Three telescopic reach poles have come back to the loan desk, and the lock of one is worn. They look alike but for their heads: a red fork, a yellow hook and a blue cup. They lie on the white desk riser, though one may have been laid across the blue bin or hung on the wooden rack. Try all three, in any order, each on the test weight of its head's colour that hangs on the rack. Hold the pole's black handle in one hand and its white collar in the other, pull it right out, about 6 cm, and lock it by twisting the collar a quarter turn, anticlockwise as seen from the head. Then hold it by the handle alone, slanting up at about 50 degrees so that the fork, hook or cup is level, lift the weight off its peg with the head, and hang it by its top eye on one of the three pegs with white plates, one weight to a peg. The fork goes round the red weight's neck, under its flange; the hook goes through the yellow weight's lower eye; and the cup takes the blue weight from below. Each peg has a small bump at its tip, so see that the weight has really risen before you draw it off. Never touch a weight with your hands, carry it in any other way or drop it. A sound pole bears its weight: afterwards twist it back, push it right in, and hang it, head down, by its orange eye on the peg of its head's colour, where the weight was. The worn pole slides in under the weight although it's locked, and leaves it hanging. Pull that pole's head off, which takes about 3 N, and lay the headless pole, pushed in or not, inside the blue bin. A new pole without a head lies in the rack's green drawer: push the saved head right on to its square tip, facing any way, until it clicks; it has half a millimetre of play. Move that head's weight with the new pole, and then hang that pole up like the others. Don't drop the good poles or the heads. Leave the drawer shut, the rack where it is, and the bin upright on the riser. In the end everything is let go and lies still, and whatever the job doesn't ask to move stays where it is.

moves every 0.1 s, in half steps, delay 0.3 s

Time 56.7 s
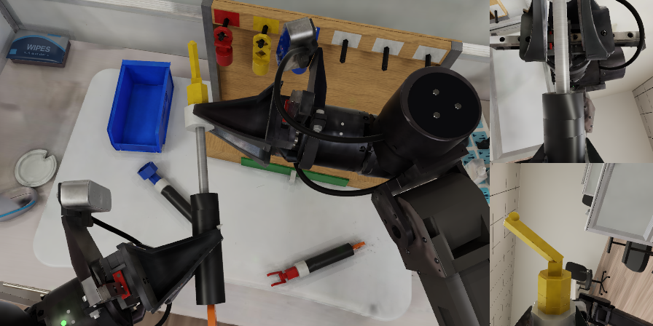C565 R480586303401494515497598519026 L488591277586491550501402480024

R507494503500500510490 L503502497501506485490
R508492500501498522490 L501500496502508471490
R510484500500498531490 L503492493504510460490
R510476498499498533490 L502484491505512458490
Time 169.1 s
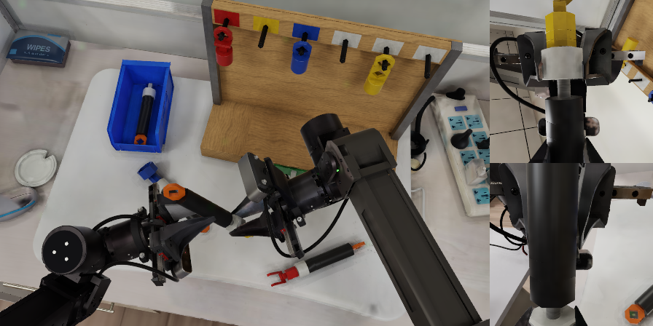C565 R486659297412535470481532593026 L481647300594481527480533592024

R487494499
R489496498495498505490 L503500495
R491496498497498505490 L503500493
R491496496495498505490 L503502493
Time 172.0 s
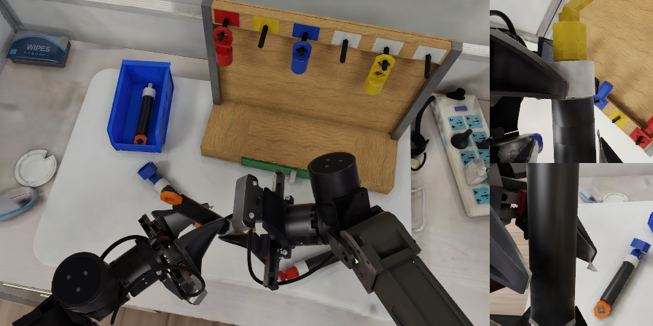C565 R483658296410542506511511599026 L483646299580502561448555566043

R503490522522524497490 L491506506480476502500
R504488520512516499490 L495506503490488500500
R504490518508510500490 L498504502
R503492514506506501490
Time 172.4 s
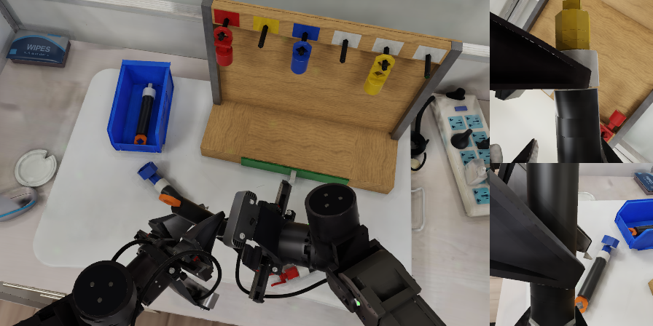C565 R483658296414544527528495596026 L482645300564518575433561542043

R502492512506506499490
R502492512506506499490
R502492510506504499490
R501492506
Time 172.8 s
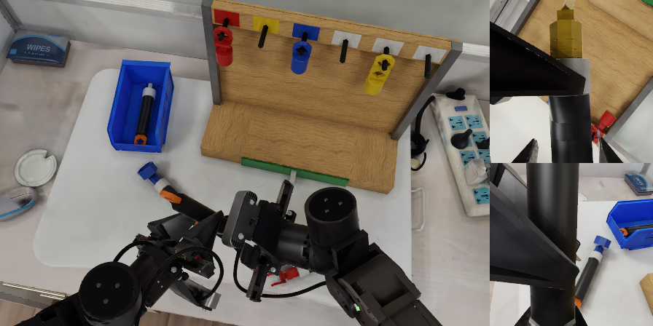C565 R483658297416543532532492594026 L481647301560522577431562537043

R499494504
R500496502
hold
hold
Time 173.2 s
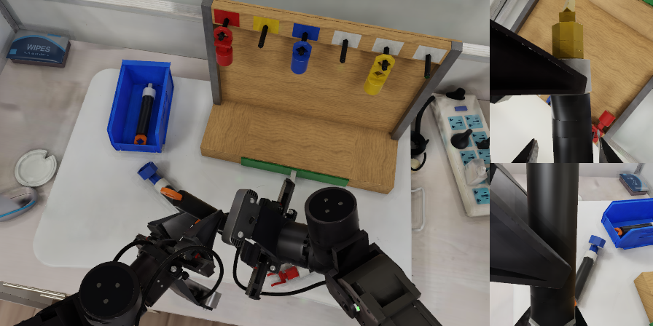C565 R484658298417543535534491594026 L481646301560522577431563536043

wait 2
L497496503
L495494503500502498500
L497498503
L498502500500500500500
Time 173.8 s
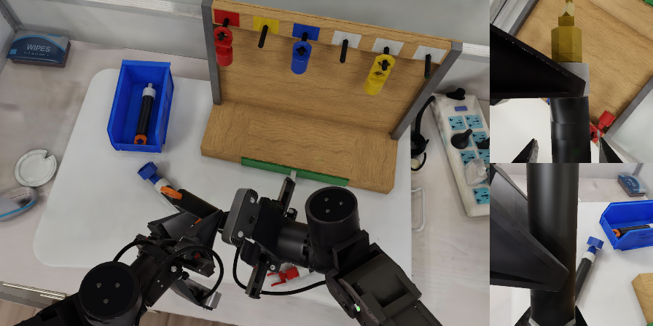C565 R484657299417543535534490593026 L481646301560522577431563536043

L500504500500500500460
L500504500500500500460
L500504500500500500471
L502502500500502500476
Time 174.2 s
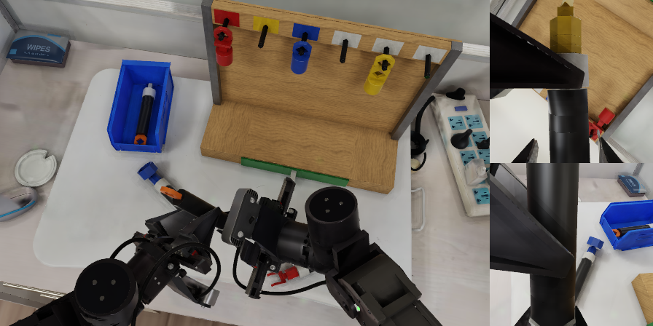C565 R484657298417543535534490593026 L480645301560521577431563536036

L502502500500502500476
L502502500500502500476
hold
hold
hold
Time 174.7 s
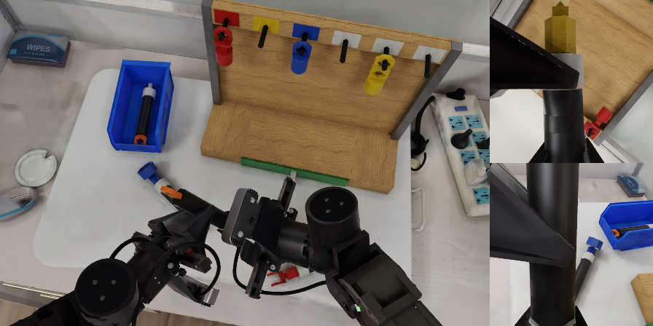C565 R484657299417542535534489593026 L480646302559521578431563535024

hold
R498500500500500502524
R498500500500500502524
R500500500500500500520
R502504498 L496496501
R502506498 L496496501
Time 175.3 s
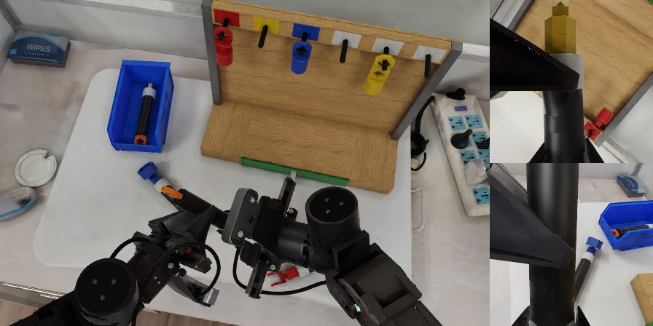C565 R484657299416542536534489593037 L480646302560521577431563536024

L496498501
hold
R522492489 L502498508
R543482479498498500500 L505498513
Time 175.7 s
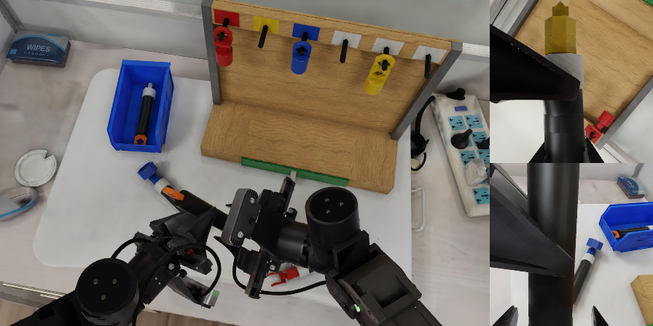C565 R484657299416542535534489593049 L480646301560522577431563536024

R554470483 L514496536502496512490
R553468489500498500500 L522490557507492523490
R550472506501506506500 L523494569509488531490
R545472519505514513500 L519500572507488533490
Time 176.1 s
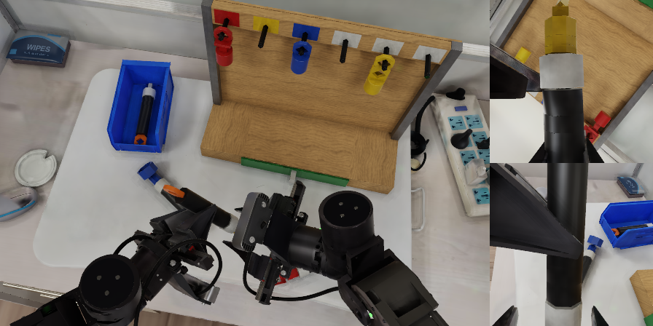C565 R487655296416542535534490593049 L480647303559523578430562535024

R531482520503514514500 L513500552505492523490
R531478530503516516500 L513500552505492523490
R537470539506518517500 L520498563506492527490
R532472534505516515500 L514500554505492523490
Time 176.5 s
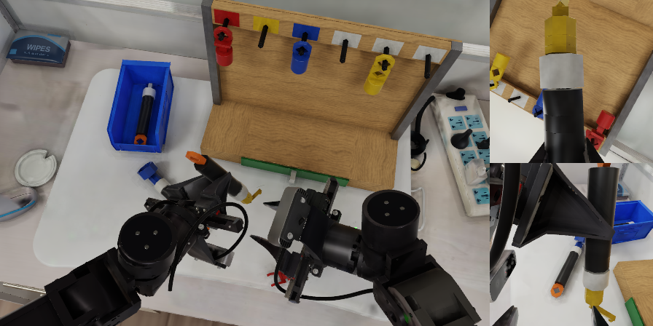C565 R498649298417538540540490591049 L485646316549529582418547532024

R532476534503514516500 L513500552503492524490
R537476541504516518500 L517498562502492528490
R532480536503514514500 L513500552501494524490
R533480538503516516500 L511504553501494526490
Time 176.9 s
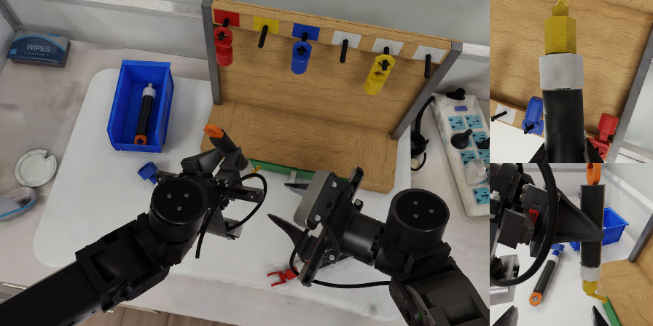C565 R504645303418530549549491587049 L489647325542533585411535530024

R540478543504518518500 L515500562500492529490
R535482538503516516500 L511500553501492524490
R535480538503516516500 L508504547499494525490
R535480540503516516500 L508502547500494527490
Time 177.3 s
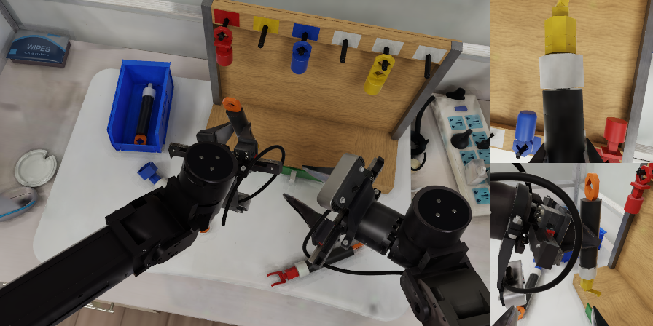C565 R511641310421520559559495581049 L493646338532539587405518526024

R539478541505518515500 L508502545499494525490
R524486526502512510500 L501504524497496517490
R519488521502510510500 L497504517498498511490
R519490523502510510500 L498502519
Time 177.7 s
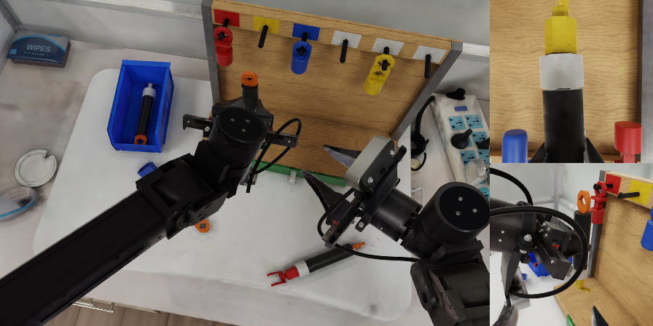C565 R517637317426511566567499574049 L497646348523543588403504523024

R521488524504512509500 L500504518
R521492520504510509500 L501504514
R518494519502510508500 L502502512
R516494517502508508500 L500500510
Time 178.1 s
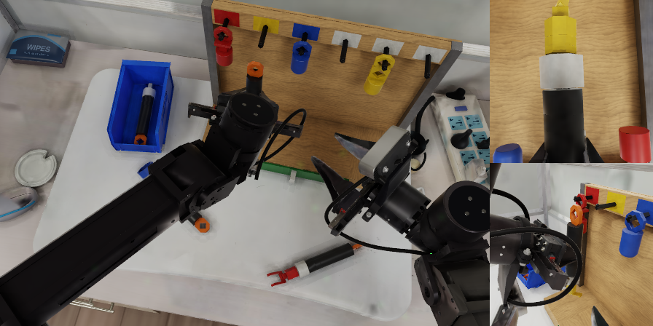C565 R520634320429505570570502571049 L497647352519545587403499522024

R515490513503506503500 L500496508
R512484510 L500492508
R508488507 L499492504
R505494505
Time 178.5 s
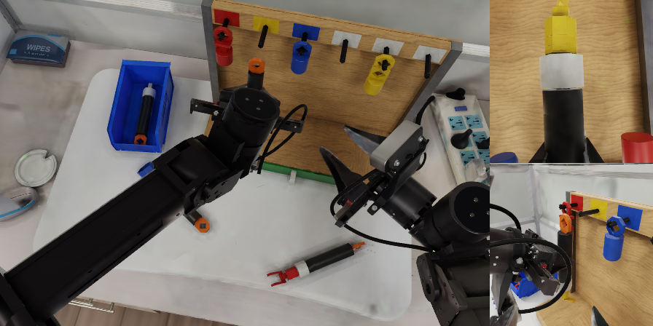C565 R523633322432502573573504568049 L498648354519545587402498522024

R505500505
R505498505
R505498505
R503498505
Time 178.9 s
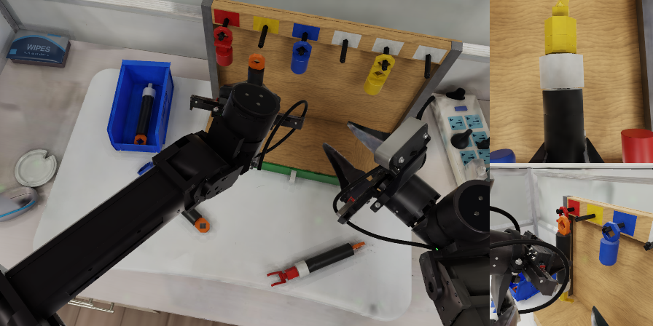C565 R524632323432501574574503568049 L498647355519545588402498522024

R503500503
hold
hold
hold
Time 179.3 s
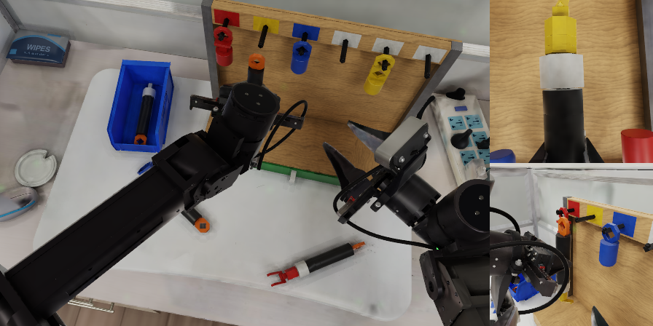C565 R524631323432501574574503568049 L498647355519545587402498522024

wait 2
L501498506
L502494510
L502494512
L504498511
L504500511
L502500508
hold
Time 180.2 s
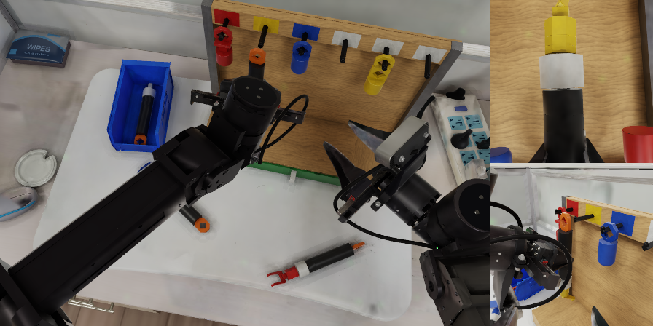C565 R524631323433501574574503567049 L498646357519545587402498522024

hold
hold
hold
hold
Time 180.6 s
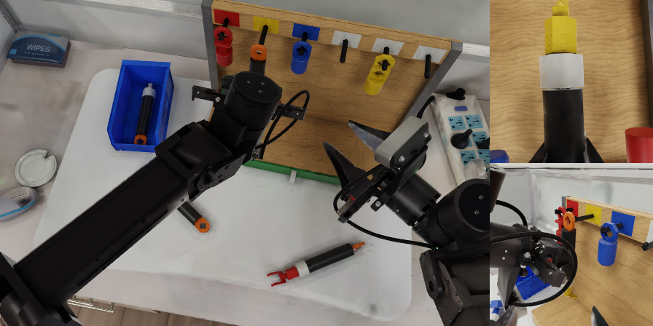C565 R524631323433501574574503567049 L498646358519545587402498522024

L501500506
L502500510
L503500514
L503500514
L502500510
L502500510
L503500514
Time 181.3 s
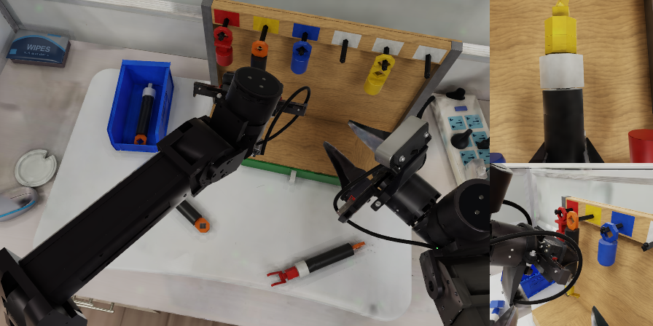C565 R524631323433501574574503567049 L499646360519545587402498522024

L503500514
L503500514
L503500514
L502500510
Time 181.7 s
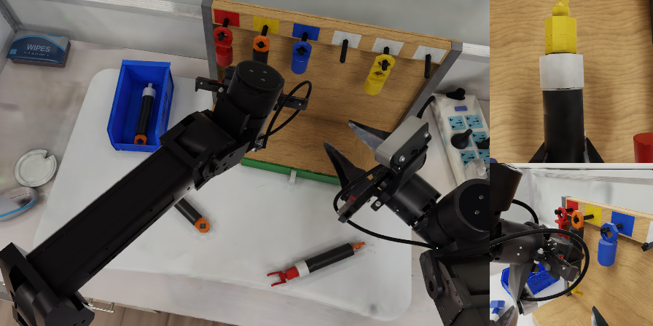C565 R524631323433501574574503567049 L500646362519545587402498522024

L501500506
hold
hold
hold
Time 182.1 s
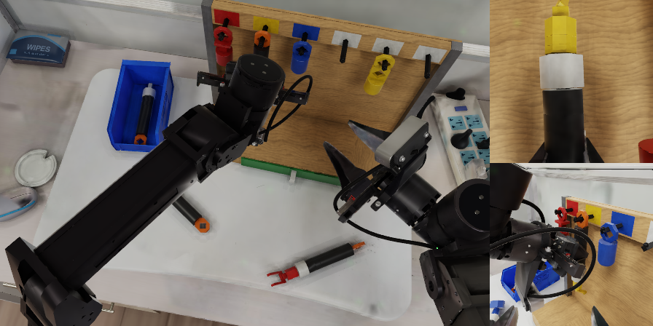C565 R524631323433501574574503567049 L500646365519545587402498522024

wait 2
L498502500502500498490
L498504500
L498502500
L500502498
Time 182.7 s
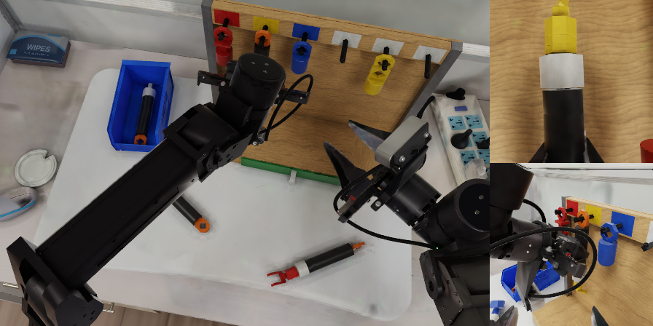C565 R524631323433501574574503567049 L500646365519545587402498522024

L500502498500500500520
L500500498498500500520
L500500498498500500516
hold
